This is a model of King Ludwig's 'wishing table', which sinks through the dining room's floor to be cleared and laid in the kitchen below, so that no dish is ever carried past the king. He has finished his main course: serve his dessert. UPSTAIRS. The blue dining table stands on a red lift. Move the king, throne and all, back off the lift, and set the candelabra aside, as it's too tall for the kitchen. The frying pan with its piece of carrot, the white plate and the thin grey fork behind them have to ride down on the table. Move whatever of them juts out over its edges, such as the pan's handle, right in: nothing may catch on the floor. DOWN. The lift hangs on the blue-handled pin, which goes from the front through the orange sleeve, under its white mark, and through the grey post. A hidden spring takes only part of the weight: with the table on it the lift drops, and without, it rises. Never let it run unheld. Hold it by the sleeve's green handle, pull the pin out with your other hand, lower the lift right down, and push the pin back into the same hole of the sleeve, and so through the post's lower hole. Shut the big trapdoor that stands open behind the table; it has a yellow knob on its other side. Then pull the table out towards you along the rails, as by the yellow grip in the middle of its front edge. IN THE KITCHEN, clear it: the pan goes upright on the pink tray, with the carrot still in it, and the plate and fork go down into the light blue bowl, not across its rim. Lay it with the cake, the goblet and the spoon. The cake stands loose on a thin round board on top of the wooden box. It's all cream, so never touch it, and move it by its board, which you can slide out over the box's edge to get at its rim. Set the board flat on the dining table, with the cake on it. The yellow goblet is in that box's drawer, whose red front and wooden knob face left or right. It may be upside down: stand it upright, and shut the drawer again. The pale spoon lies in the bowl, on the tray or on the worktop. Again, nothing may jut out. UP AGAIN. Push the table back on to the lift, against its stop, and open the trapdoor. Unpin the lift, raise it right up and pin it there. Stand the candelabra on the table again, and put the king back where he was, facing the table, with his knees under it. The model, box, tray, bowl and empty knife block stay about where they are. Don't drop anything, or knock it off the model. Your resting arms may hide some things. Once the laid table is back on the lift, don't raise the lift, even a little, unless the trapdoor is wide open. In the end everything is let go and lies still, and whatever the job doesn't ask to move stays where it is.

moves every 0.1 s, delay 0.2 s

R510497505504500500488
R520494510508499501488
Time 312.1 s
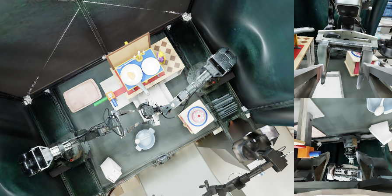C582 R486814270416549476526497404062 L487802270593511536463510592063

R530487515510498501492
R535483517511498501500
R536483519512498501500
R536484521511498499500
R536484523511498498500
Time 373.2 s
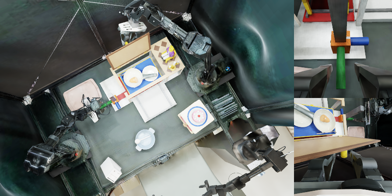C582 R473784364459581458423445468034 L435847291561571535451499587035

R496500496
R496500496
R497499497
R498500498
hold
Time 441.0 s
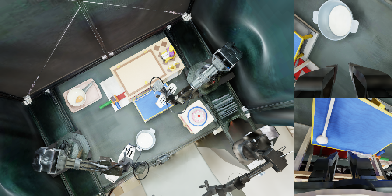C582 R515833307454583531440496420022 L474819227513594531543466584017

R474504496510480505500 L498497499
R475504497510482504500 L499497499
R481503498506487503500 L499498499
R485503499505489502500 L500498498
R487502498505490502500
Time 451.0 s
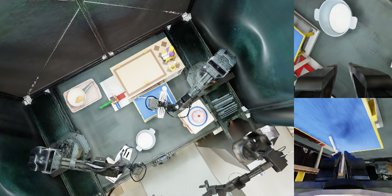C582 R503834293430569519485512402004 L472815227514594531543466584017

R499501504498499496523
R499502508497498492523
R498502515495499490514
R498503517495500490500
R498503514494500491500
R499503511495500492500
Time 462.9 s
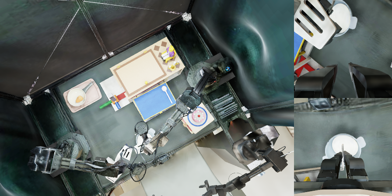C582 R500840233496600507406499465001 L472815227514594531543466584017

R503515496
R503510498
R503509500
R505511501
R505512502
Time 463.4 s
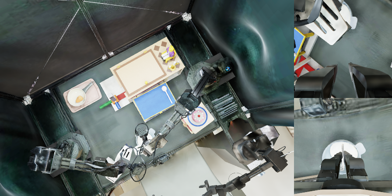C582 R500845229497600505405498468001 L472815227514594531543466584017

R505512502
R505512502
R506511502
R505508502
R505505502
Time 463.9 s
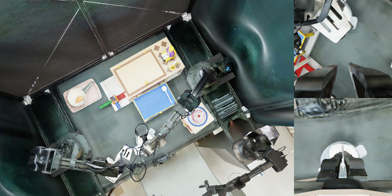C582 R500849229496600505405498468001 L472815227514594531543466584017

R505505503
R506504502
R505504503
R504502502
R502500501
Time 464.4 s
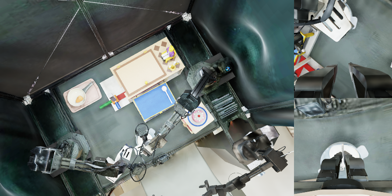C582 R500850229497600505405499468001 L472815227514594531543466584017

hold
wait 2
R500498499
hold
R500498500
R499498499
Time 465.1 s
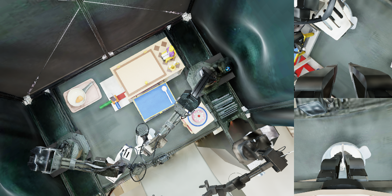C582 R501851230498600506405500468001 L472815227514594531543466584017

hold
R499498499
R499498499
R499498499
R499498499
hold
R499498499
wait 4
R500500500500500500516
R500500500500500500516
R500499500500500500510
hold
hold
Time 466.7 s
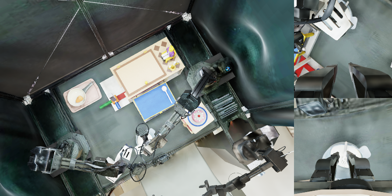C582 R501851230498600506405500468015 L472815227514594531543466584017

hold
R501489500
R500477499
R505465509501496499500
R510458519501491499500
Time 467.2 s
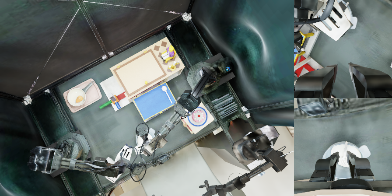C582 R501849230499600507405501468016 L472815227514594531543466584017

R515462528501488499500
R517472534501487499500
R518479537501486498500
R511488528501491499500
R513489527501490499500
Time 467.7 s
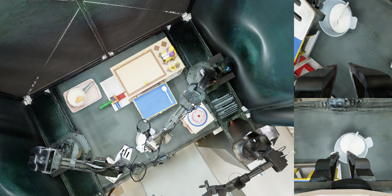C582 R507834238499600507412502453016 L472815227514594531543466584017

R518489529501487499500
R520488531500486499500
R524489531500485499500
R527491531500484500500
R523495525500487500500
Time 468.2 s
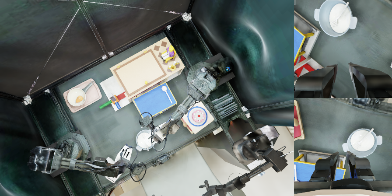C582 R514828247498600506421502438016 L472815227514594531543466584017

R526497522500485500540
R531499521501482500540
R526501516501486499534
R529503515501484499515
R533504516500481500505
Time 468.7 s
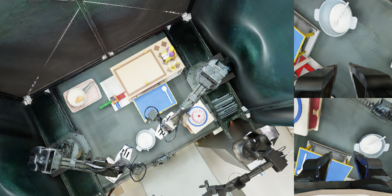C582 R526822258495600503440499420053 L472815227514594531543466584017

R526504512500486500500
R528504511500485500500
R531506514501482500500
R537504515500478501500
R538505515499477502500
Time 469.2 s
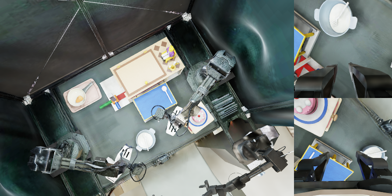C582 R536820263493600499458496409062 L472815227514594531543466584017

R535506515499478502500
R533506514499478503500
R530507513499478503500
R528508512499477503500
R530508513498477504500
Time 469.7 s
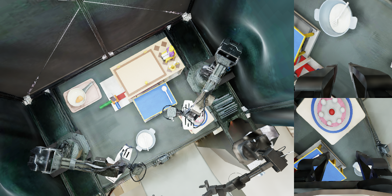C582 R552817269488599490494489401062 L472815227514594531543466584017

R534508513498478503500
R538508514498480502500
R540509514499482501500
R539510514499484501500
R539510514499483500500
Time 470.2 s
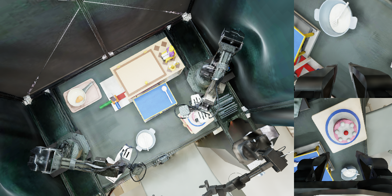C582 R566815275486596478527482405062 L472815227514594531543466584017

R539511514499482500500
R531511511500486500500
R526514509506487500500
R522516508511488500500
R516517506517492499500
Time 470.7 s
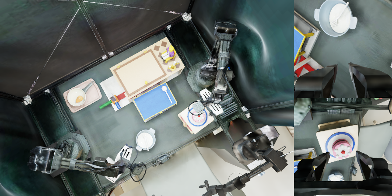C582 R582815280491594467549476416062 L472815227514594531543466584017

R509516504521495499500
R505515502521497499500
R505514501520497499500
R505522500514498500500
R504527498508499500500
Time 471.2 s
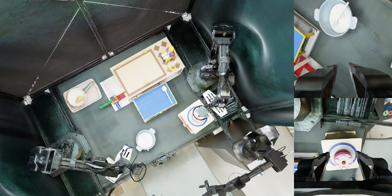C582 R588818283494599486557492418062 L472815227514594531543466584017

R503529498505499500500
R501528501505500500500
R500526502505500500500
R499524502505500500500
R499523503506500500500
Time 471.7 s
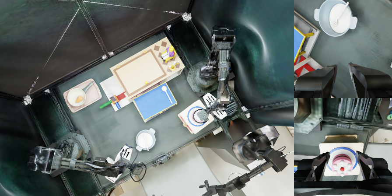C582 R589824282495599491558495419062 L472815227514594531543466584017

R499522503506500500500
R498521503505500500500
R498521503505500500500
R498520504506500500500
R498516504505500500500
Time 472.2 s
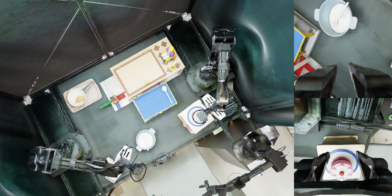C582 R589828281495599491558495419062 L472815227514594531543466584017

R499514504505500500500
R498513504505501500500
R498512504506501500500
R499513505506500500500
R499509504504500500500
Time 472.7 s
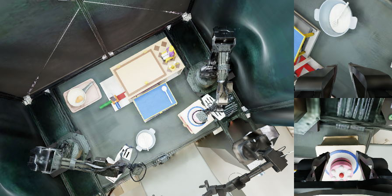C582 R589830281495599491558496419062 L472815227514594531543466584017

R499505502
R499503501
hold
hold
hold
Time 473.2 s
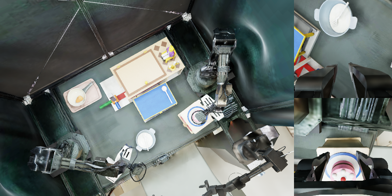C582 R588832282495600495558499419062 L472815227514594531543466584017

hold
R500502500
R500505500
R500505500
R500506499
R500507500
R500506500
R500506500
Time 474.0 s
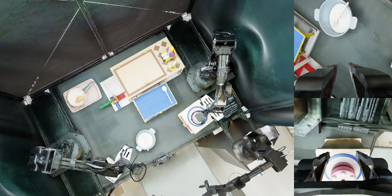C582 R588835282495600496558499419062 L472815227514594531543466584017

R499507500
R499505500
R500506500
R500500500
hold
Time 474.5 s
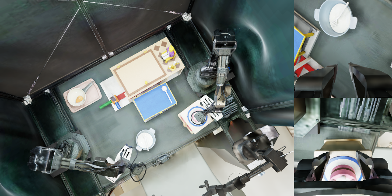C582 R589837282495600495558499419062 L472815227514594531543466584017

R500499500
R500498501
R500498500
R500498500
R500497499
R500498499
R498498497
R495499494
R492501493
R490501491
R489499490
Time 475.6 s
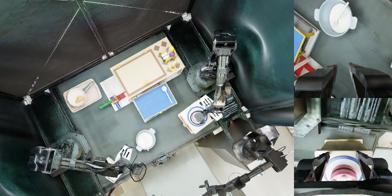C582 R588837282495600496558500419062 L472815227514594531543466584017

R489497489
R488494488
R487495487
R492498491
R494500491498501501500
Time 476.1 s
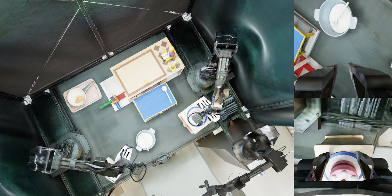C582 R584837280495600497558500419062 L472815227514594531543466584017

R493500491
R493499491
R494499492
R496498494
R497497495
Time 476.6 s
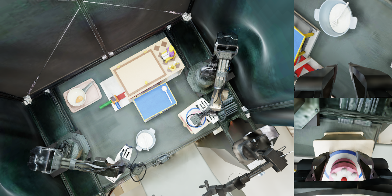C582 R583836278495600496557500418062 L472815227514594531543466584017

R497496495
R500500500500500500500
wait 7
R501497500
R501494500
R504494501
R506494500
R506495499
R507496500
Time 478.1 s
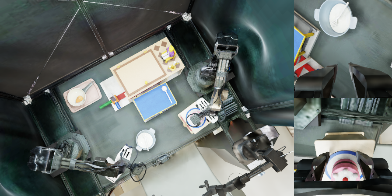C582 R583836279495600497557501418062 L472815227514594531543466584017

R508497501
R507498502
R505499501
R503500502
R501500502
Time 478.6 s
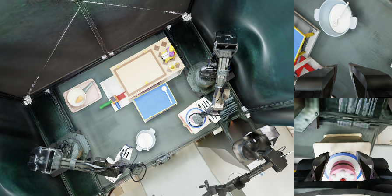C582 R585835279495600496557499418062 L472815227514594531543466584017

R501500502
hold
hold
hold
hold
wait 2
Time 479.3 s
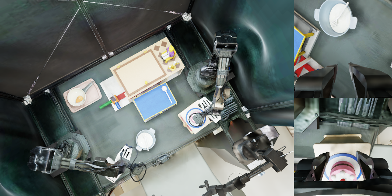C582 R586835279495600496557499418062 L472815227514594531543466584017

hold
R500502499
R500506499
R500508500
R500509500
R500510500500499500500
R500510500
R500500500
hold
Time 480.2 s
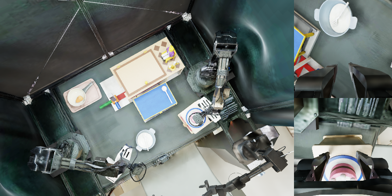C582 R586837279495600495558499418063 L472815227514594531543466584017

R500500501
R500499500
hold
hold
hold
hold
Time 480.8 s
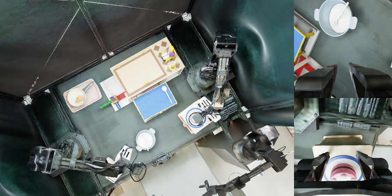C582 R586837280495600495558499418063 L472815227514594531543466584017

R499500498
R498502497
R497502496
R495502496
R493502494
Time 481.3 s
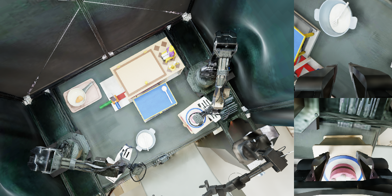C582 R586837280495600495558499419063 L472815227514594531543466584017

R491502492
R490502492
R490502492
R500500500500500500500
R500500500
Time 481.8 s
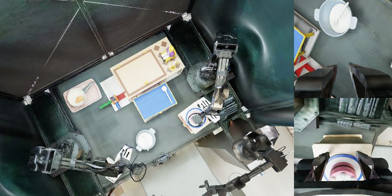C582 R585837279496600495559499419063 L472815227514594531543466584017

R505500504
R504501504
R503501503
R501501503
R500501502
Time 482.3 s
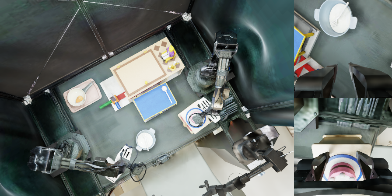C582 R585837279496600495559498419063 L472815227514594531543466584017

R500501502
R500502501502500498500
R499502500503500497500
R498502499504501496500
R496501498504502496500
R500500500500500500500
R500500500500500500500
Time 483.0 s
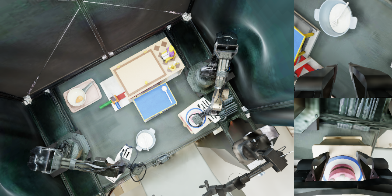C582 R586837280498600497559499419063 L472815227514594531543466584017

hold
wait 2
R497500498499501500500
R494499497499501501500
R494499498
R492500498499502502500
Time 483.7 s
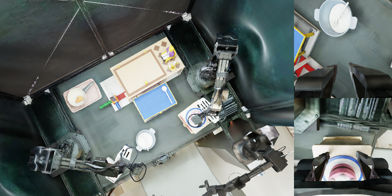C582 R586837279499600498559499419063 L472815227514594531543466584017

R491499496498503502500
R492499497499502502500
R492499497499503502500
R491500497499503502500
R491499497498503501500
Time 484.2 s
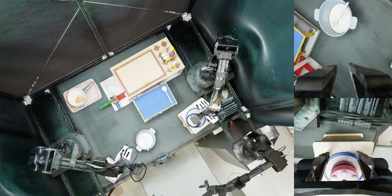C582 R583837279497600497558499418063 L472815227514594531543466584017

R490499497498503502500
R490499497498503502500
R491499498499502502500
R493499498
R496500499
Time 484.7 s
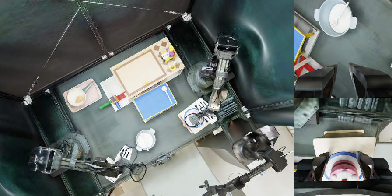C582 R581837278495600495556499417063 L472815227514594531543466584017

R497500499
R497500499
R497500500
R497500499
hold
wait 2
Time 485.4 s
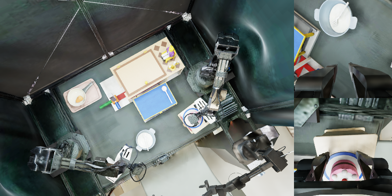C582 R579837278494600495555499416063 L472815227514594531543466584017

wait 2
R498499499499501501500
R495499498
R493499497498501502500
R493499497498501502500
R493499497498501503500
R493499497498501503500
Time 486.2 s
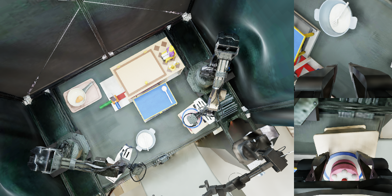C582 R578837277492600494553499415063 L472815227514594531543466584017

R494499498
R496499499
R498499500
hold
hold
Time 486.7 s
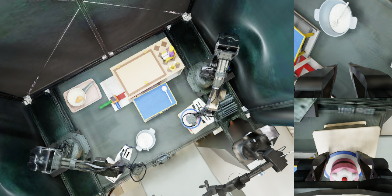C582 R576837276490599492552499415063 L472815227514594531543466583017

hold
R501493501 L506501503497503497507
R503485503 L512503504494505494507
R507476505 L519505508492508490500
R510470505 L522506512491508488500
R515465504499497500500 L525506513491508486500
R519462504499495500500 L526505511492508485500
